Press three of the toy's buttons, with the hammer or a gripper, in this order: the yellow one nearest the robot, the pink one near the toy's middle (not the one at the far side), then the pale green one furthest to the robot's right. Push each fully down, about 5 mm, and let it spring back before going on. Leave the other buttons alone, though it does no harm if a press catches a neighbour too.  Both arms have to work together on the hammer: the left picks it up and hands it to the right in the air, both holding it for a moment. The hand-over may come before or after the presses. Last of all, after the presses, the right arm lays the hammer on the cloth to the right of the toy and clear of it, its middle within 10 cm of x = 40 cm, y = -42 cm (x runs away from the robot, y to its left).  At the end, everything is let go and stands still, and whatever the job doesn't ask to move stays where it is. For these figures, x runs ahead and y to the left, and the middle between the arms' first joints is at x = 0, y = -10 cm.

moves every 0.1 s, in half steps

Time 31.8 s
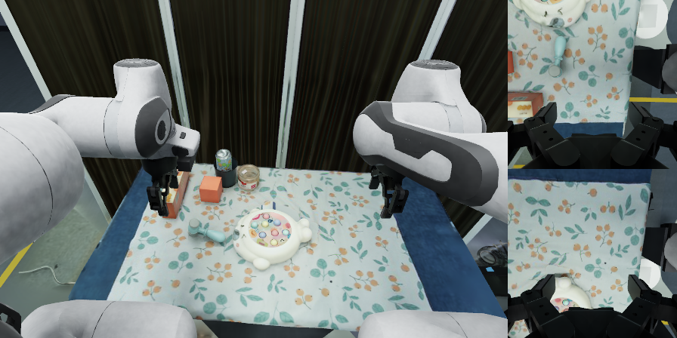C542 R579632364503600498500498400085e575545247 L454634365498600496495495400085e451545251

R490508502500494500460 L500506504500500500477
R480518503500488500460 L500512506500502500477
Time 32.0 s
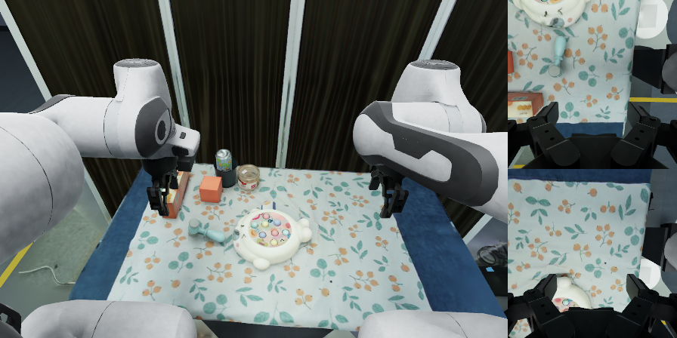C542 R579632364503600498501498400081e575545247 L454634365498600496495495400081e451545251

R458536508500472500460 L503526514500502500481
R440556511500462502460 L503538520500504500491
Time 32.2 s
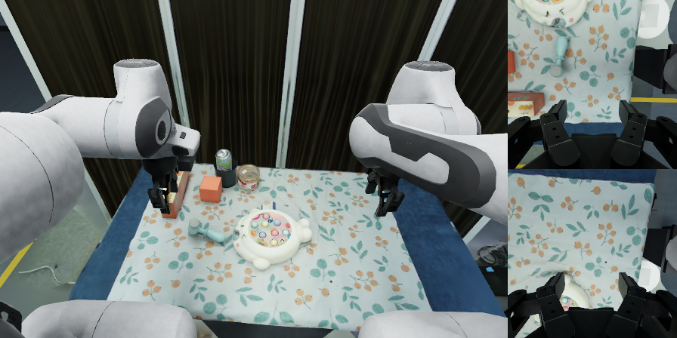C542 R576633365503600499507499400059e576545247 L454635366498600497495496400062e451545251

R427572514498454502460 L503556528500506500500
R421580514496452502460 L506568532500508500500
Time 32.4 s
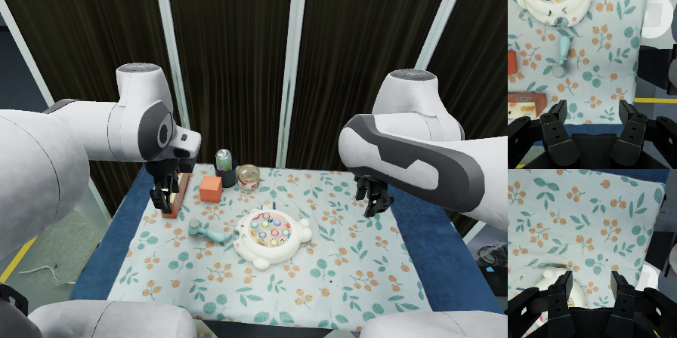C542 R571637366504600500518499402042e577544249 L454638368498600497495497400062e451544254

R440564509496462502460 L505558524498508500500
R440562511496462502463 L505562526498510500500
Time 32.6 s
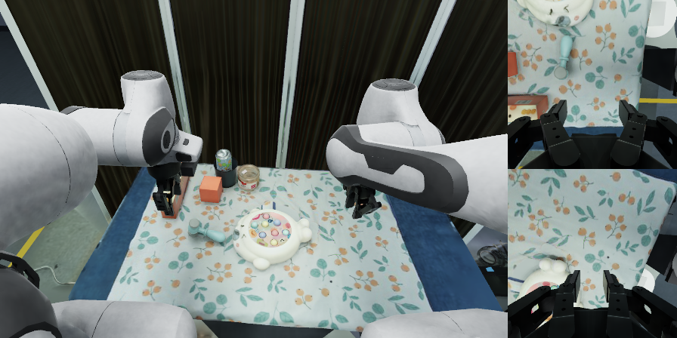C542 R567641366504600499526499403028e578543252 L454641370498600498494497400062e451543256

R439562513498458504472 L507564530498512500500
R448552511498466504480 L507554526498510500500
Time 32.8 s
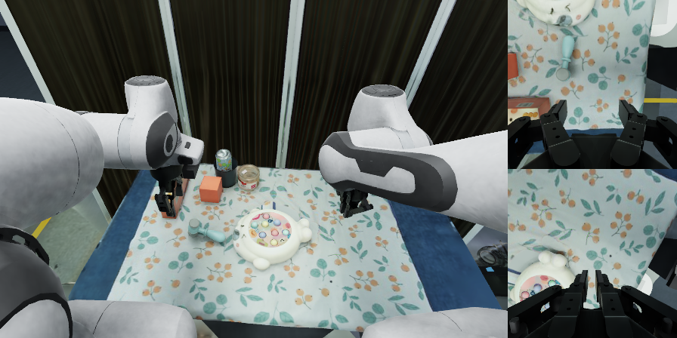C542 R564644367504600500535499406011e578542255 L454644372498600498493498400062e451541260

R442560509496464504489 L507562528498510500500
R436564509496460504500 L508566532500512500500
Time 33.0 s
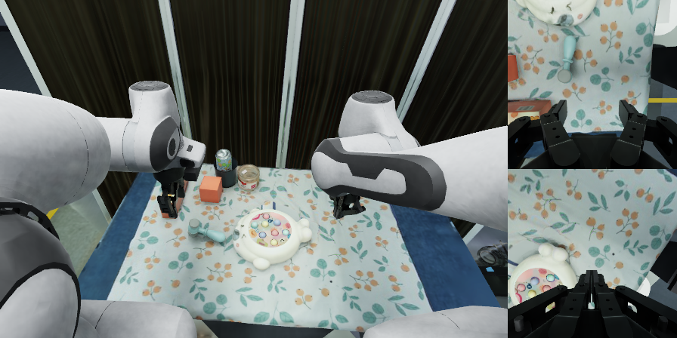C542 R559648368503600500545499411001e579541259 L454649374498600498491498400062e451540265

R446556509496466504500 L505556526500510500500
R442560509496464502500 L507562526498510500500
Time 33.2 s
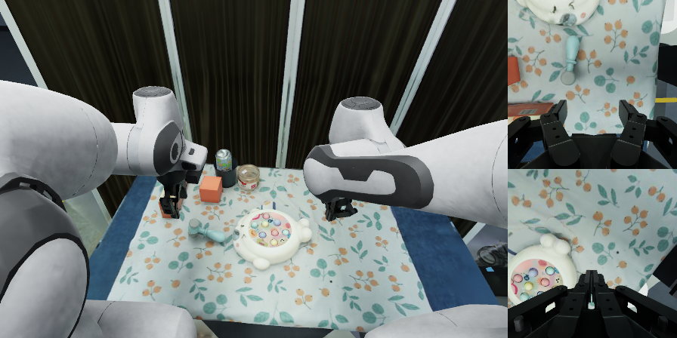C542 R555652369503600500553499415001e579540263 L455652376499600499490498401062e451539269

R436566511496460502499 L507566530498512500500
R448554509498466502499 L505556526498510500500
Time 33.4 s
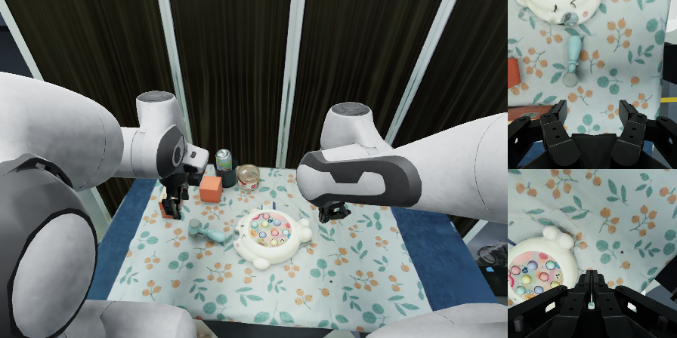C542 R551655370503600500560499420001e578539267 L455656378499600499488499401062e451538273

R440560509496464502499 L505562528498510500500
R436564511496460504499 L506566532498512500500
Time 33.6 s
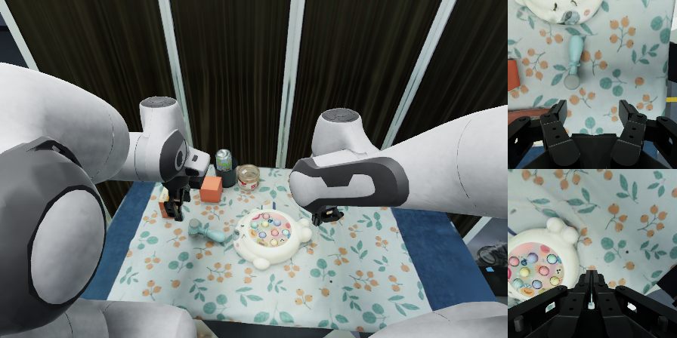C542 R548658370503600501565498424001e578538270 L455659379499600499487499401062e451538276

R446554511496466504499 L505554528500510500500
R441560513496464502499 L506560532498510500500
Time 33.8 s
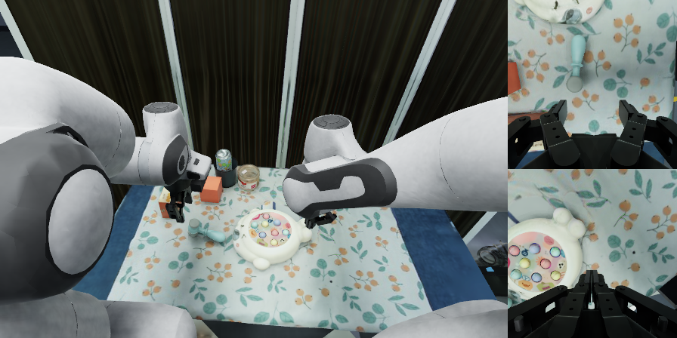C542 R544662370502600501572499431001e577538274 L456662381499600499485499401062e452537280

R435562517496460502499 L506564538498510500500
R445552517496466502499 L504552534498510500500
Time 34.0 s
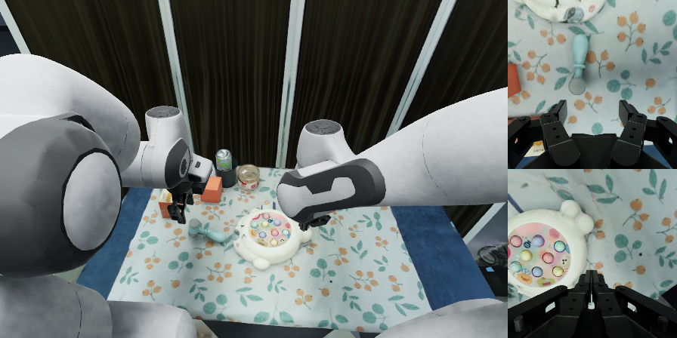C542 R539666371502600501579499439001e575537279 L456667383499600500484500401062e452537286

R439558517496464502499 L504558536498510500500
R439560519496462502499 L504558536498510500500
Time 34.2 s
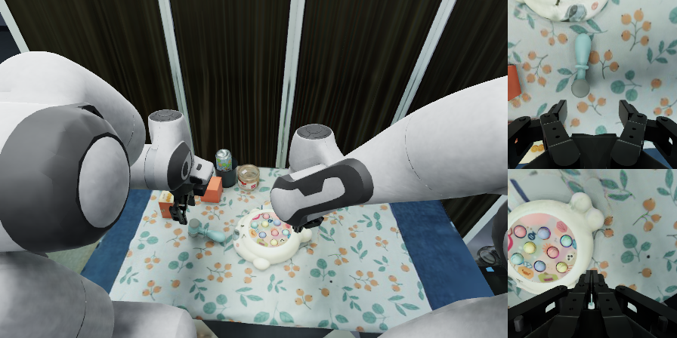C542 R536668371502600501583499444001e574537283 L456669384499600500483500401062e452537289

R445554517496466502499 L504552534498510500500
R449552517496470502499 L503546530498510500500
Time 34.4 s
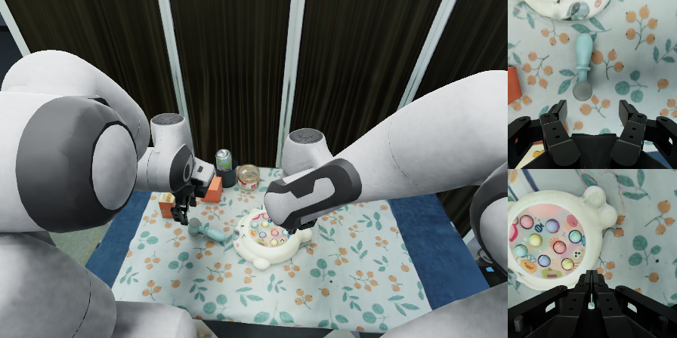C542 R532672372501600501587499451001e572538288 L456673386499600500481500402062e452538293

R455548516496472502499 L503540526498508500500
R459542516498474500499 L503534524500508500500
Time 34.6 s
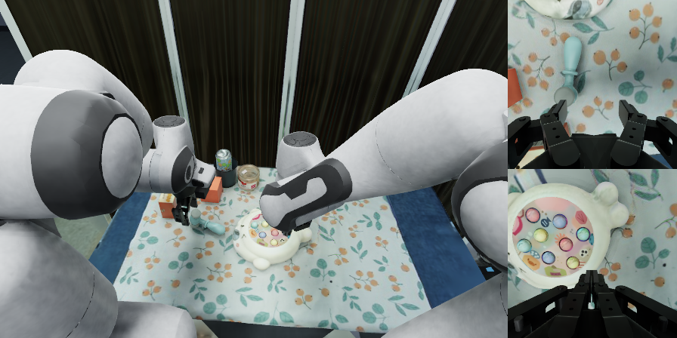C542 R529674373501600501590499457001e570538292 L457675387499600500480500402062e452538297

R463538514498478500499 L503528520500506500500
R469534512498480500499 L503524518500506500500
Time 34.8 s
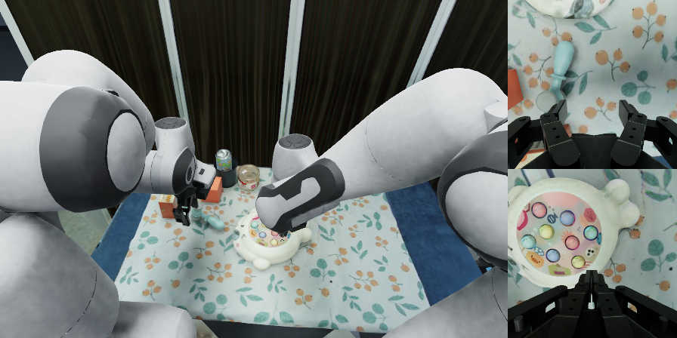C542 R526677373501600500592500462001e568539295 L457677388499600500480500402062e452539299

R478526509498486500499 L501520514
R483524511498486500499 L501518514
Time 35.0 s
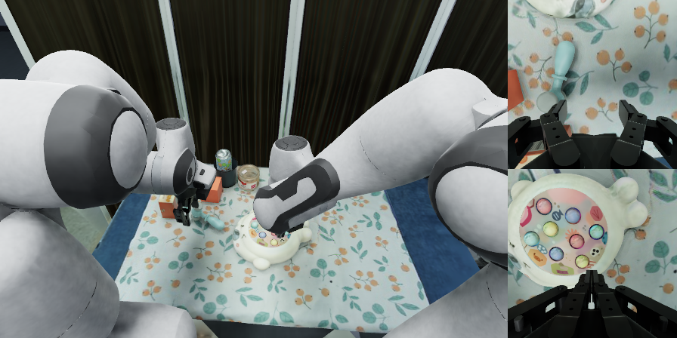C542 R524678374500600500594500466001e567539297 L457677389499600501479500402062e452539300

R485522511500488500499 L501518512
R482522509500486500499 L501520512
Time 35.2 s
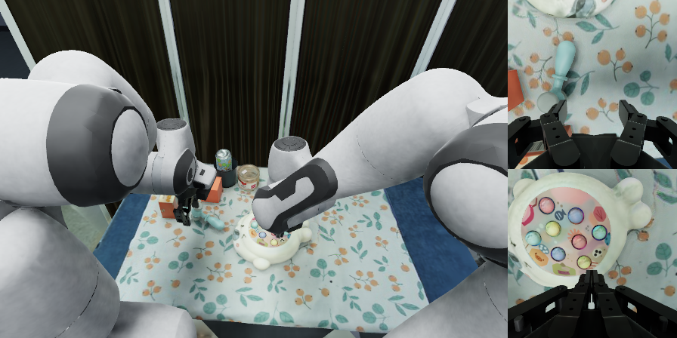C542 R524679374500600500595500467001e567539298 L457678389499600501479501402062e452539301

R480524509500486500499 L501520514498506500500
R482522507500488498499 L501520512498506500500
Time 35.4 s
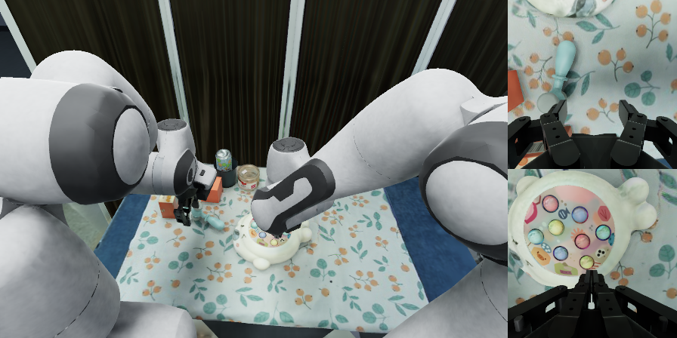C542 R523680374500600500595500469001e566540299 L457678390499600501479501402062e452539302

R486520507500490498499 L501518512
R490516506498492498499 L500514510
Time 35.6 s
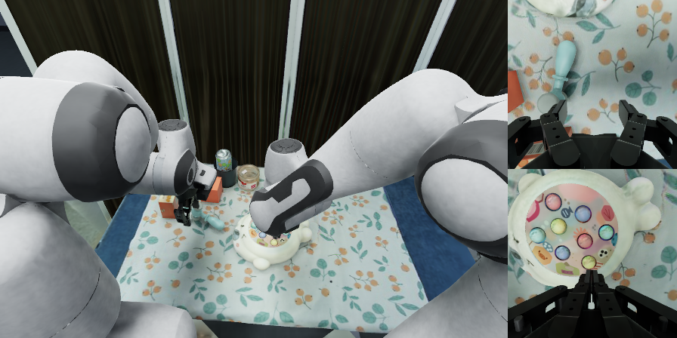C542 R522680374500600500596500471001e566540300 L457679390499600500478500402062e452539302

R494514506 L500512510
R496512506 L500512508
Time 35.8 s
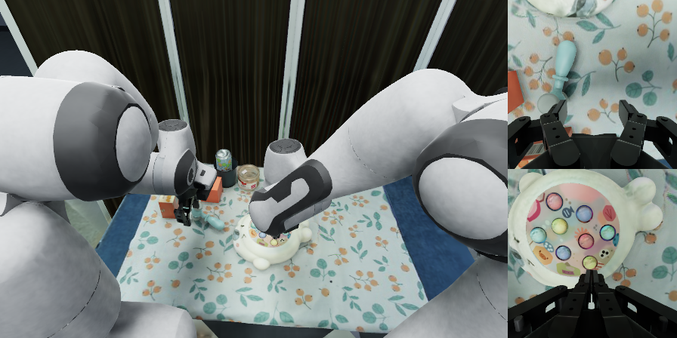C542 R521681375500600500596500472001e566540300 L457679390499600500478500402062e452539303

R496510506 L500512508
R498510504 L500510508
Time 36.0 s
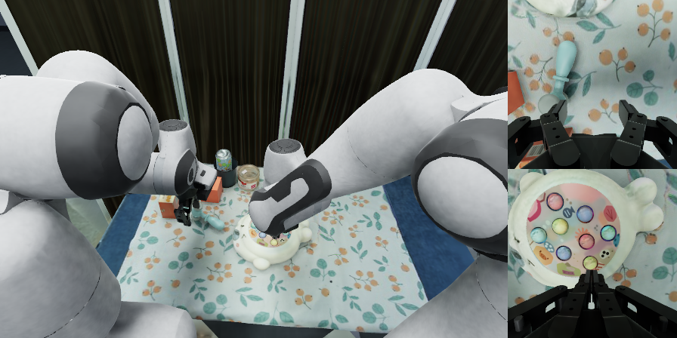C542 R521681375500600500596500472001e565540301 L457680390499600500477500403062e452540304

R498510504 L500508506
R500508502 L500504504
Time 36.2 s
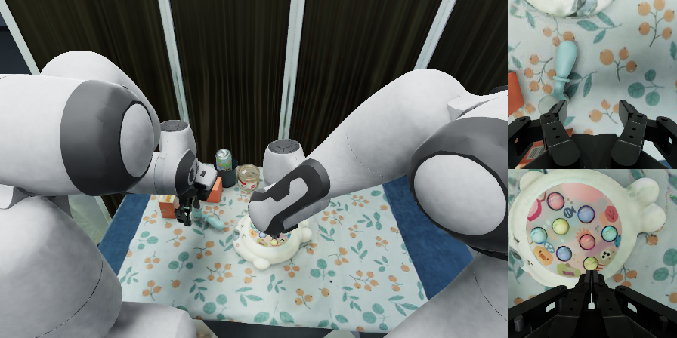C542 R521682375501600499596499473001e565541302 L457681391499600500477500403062e452540305

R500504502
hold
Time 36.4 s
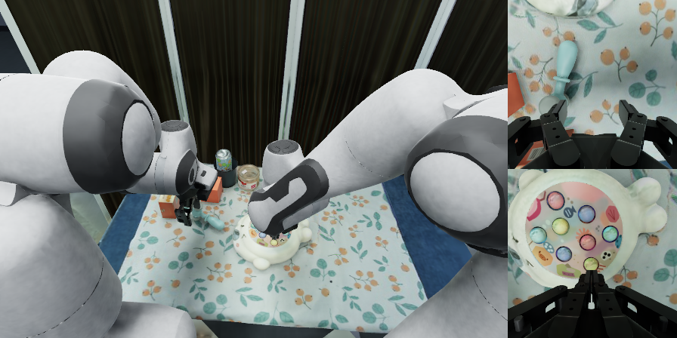C542 R521682375501600499596499474001e565541302 L457681391499600500477500403062e452540305

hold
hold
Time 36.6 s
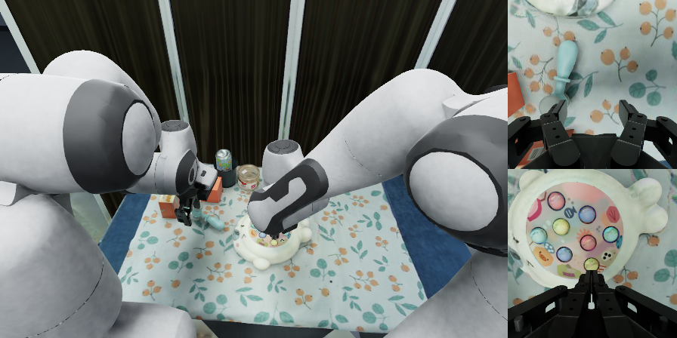C542 R521682375501600499597499474001e565541303 L457681391499600500477500403062e452540305

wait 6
R502508504 L501496512502506504500
R502518510 L501494528502512508500
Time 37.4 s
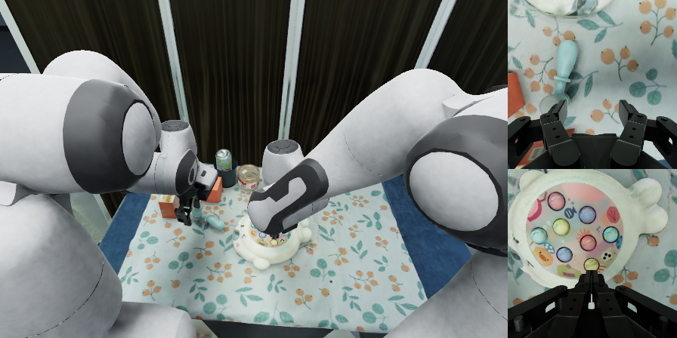C542 R521682375501600499597499474001e565541303 L457681392499600500476500403062e452540305

R502528510 L503490558505522514500
R500538508 L506490582507530518500
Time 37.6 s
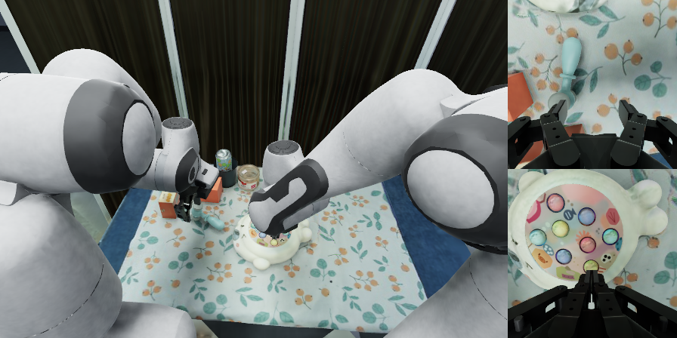C542 R521683376501600500597499474001e564541304 L457679395495600503468501405062e453540306

R498536506 L508498572505524516500
R498536504 L509506564501518514500
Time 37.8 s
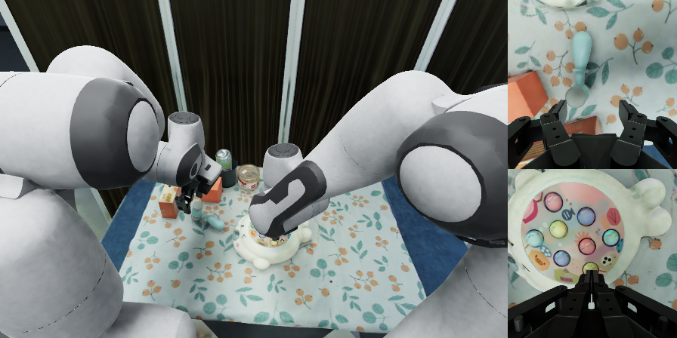C542 R521686376501600499597499475001e564542306 L457677401491599506460502408062e453541308

R498534504 L509512556501514512500
R498530506 L504530540498508508500
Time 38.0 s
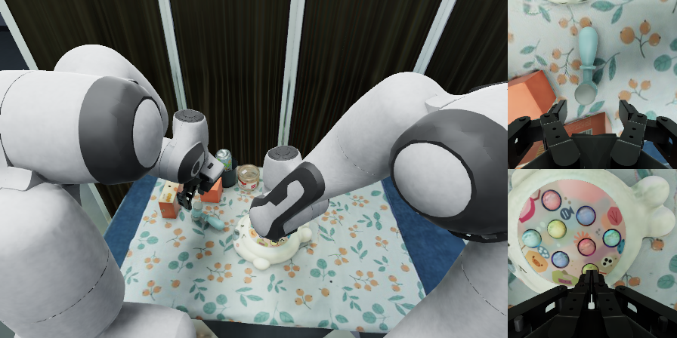C542 R521687376501600499597499475001e563542307 L457677404489599507457502410062e453541310

R496528506 L501546526498502506500
R496524506 L497570516
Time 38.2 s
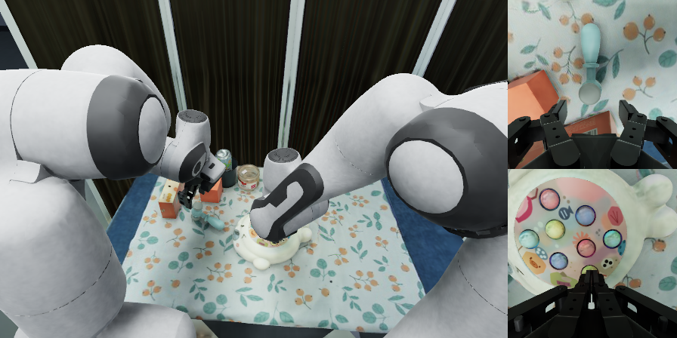C542 R522689376501600499597499475001e563543308 L457679406488599507454501411062e453543313

R496522506 L495588512
R496522506 L495594512
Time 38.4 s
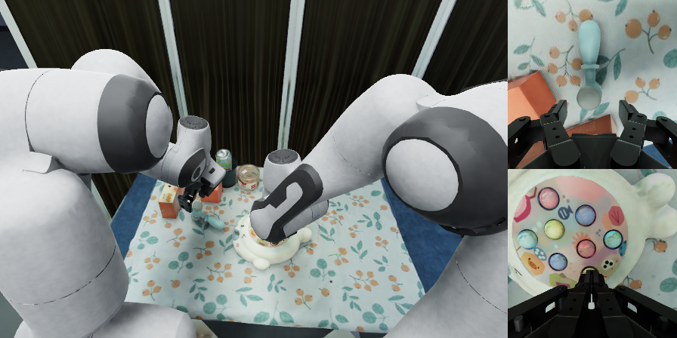C542 R522690376501600499597499475001e562543309 L457683406487599507454500411062e454544316

R496520506 L495594512498494500500
R496520506 L499578514498494500500
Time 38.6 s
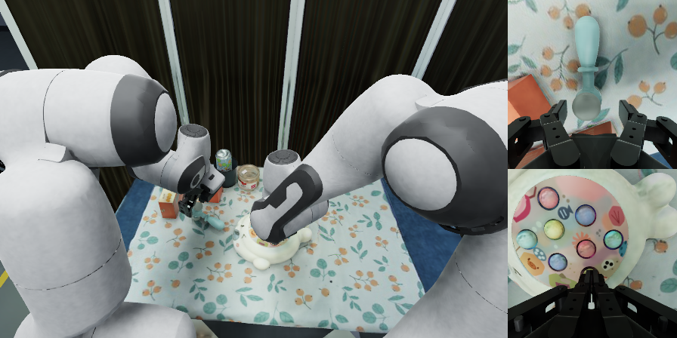C542 R522690376501600499597499476001e562543309 L456689406487599507454500411062e454546321

R496522506 L501562516500494500500
R496496504 L503540516
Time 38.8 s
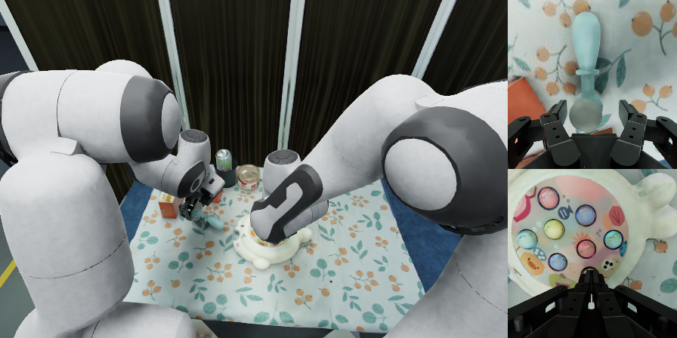C542 R522690376501600499597499476001e562543309 L456694406487599506454499411062e454548325

R496470504500506502499 L503524514
R499458522500506502499 L505512512500494500460
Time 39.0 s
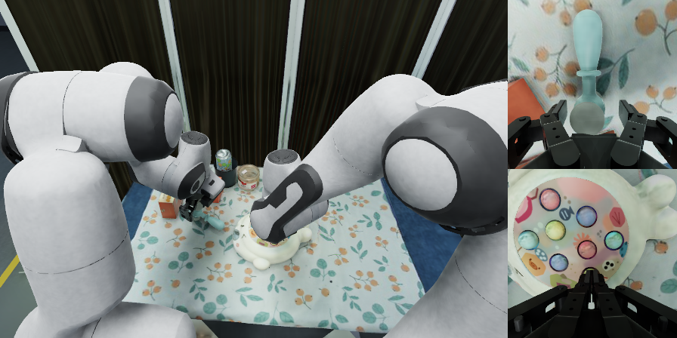C542 R521689377501600500597499476001e562543309 L456696407487599506454500411060e454549327

R502448536500506500499 L504506510500494500460
R506462546 L504506508500496500460
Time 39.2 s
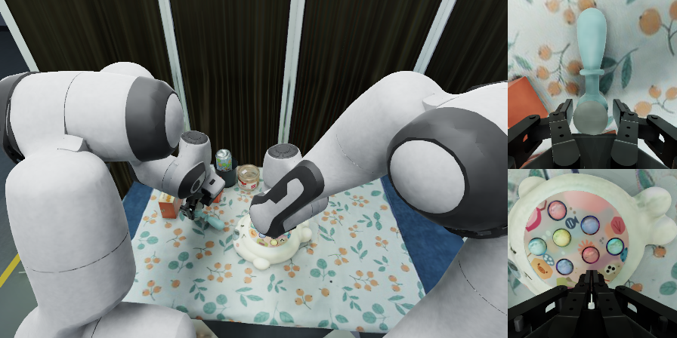C542 R521687379500600501597500475001e563543308 L456696407487599506455500411048e454549327

R510480550 L504506504500496500460
R510508534 L502506500500498500462
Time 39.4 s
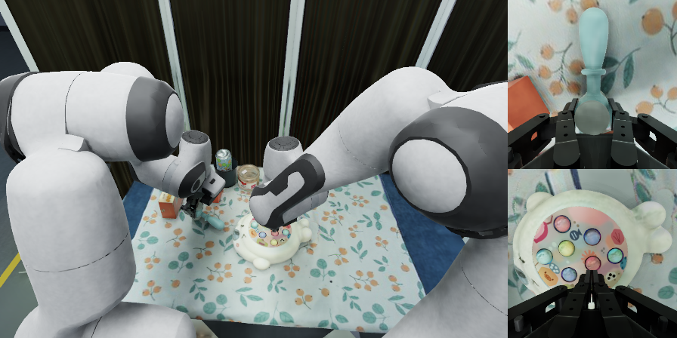C542 R522684384500600502597501474001e564543308 L456696408487599507455500411034e454550328

R507528518494502498499 L502506498498498500466
R504540504494500498499 L502506498498498500466
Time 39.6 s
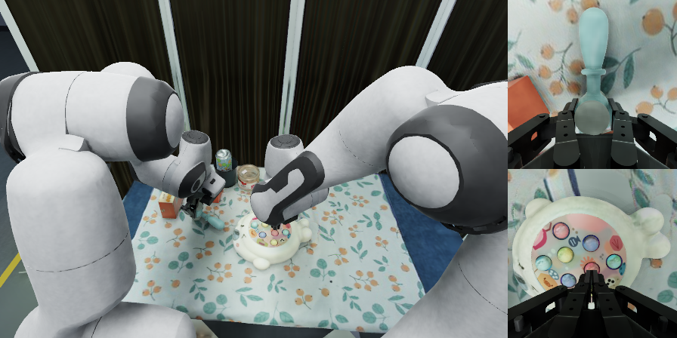C542 R522685385500600502596500473001e563543309 L456696408487599507455500410034e454550328

R500542502 L502506498498498500466
R498536504 L502486498
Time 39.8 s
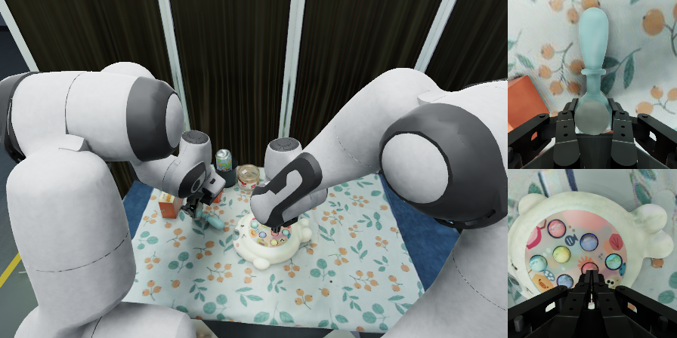C542 R523687384501600500596499474001e563544311 L456696408487599507456500410034e454550328

R498530508 L502466498
R498526508 L508438494494492498490
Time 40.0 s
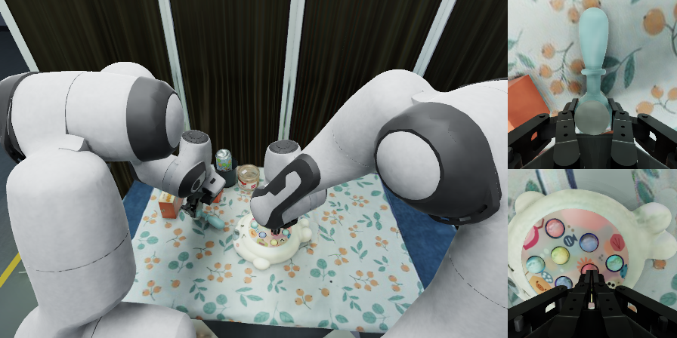C542 R523689384501600500597499474001e562545313 L456696408487599506456500410034e454549327

R498522508 L515410487488486497490
R498518508 L517406483488484495490
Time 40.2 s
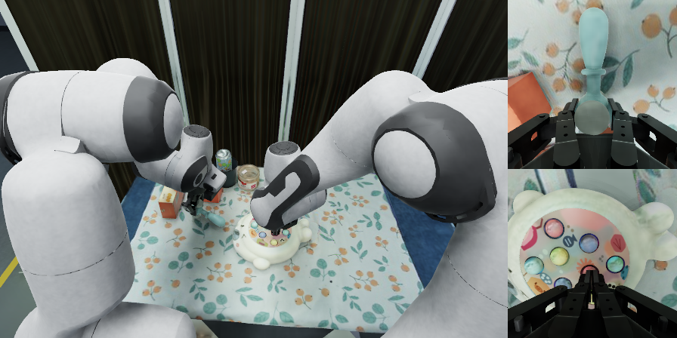C542 R523690384501600500597499474001e562545314 L457692408487599503460498409034e454548325

R498518508 L525410475482478491490
R498518508 L528426467475470489490
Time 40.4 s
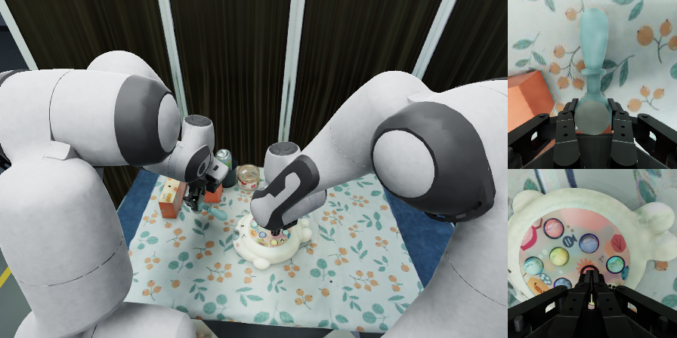C542 R523690384501600500597499474001e562545314 L458687408487599501463496407034e454547322

R498520508 L532444460471464485490
R498520508 L538456462469460485490
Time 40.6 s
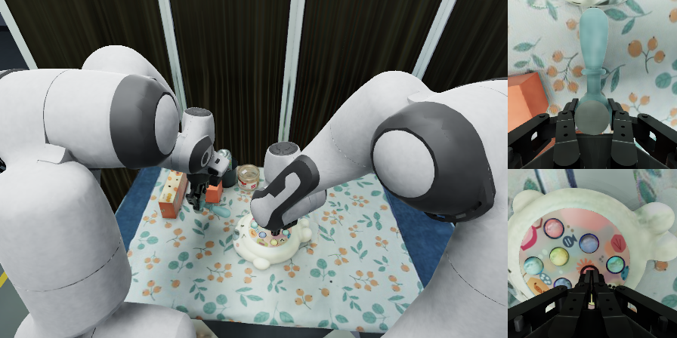C542 R523690384501600500597499474001e562545314 L460683405491599491474489404034e455546321

R498496508 L540464462469458485490
R498470508 L542468464467456484490
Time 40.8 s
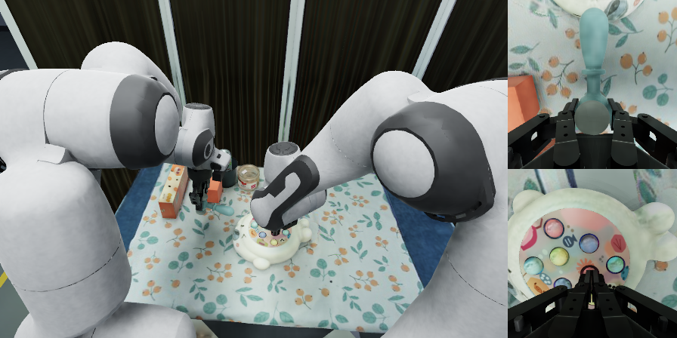C542 R522690384501600500597499474001e562545314 L463681403494598483484482403034e455546321

R514458509 L544472466467456484490
R534448506 L547476470467456484490
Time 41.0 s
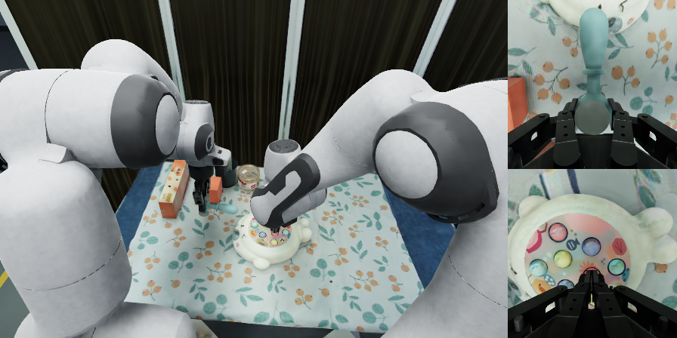C542 R523688386501600501597500474001e562544313 L465680400499597475494475403034e455546321

R552462501 L547478472467456482490
R562478495 L549480474467456482490
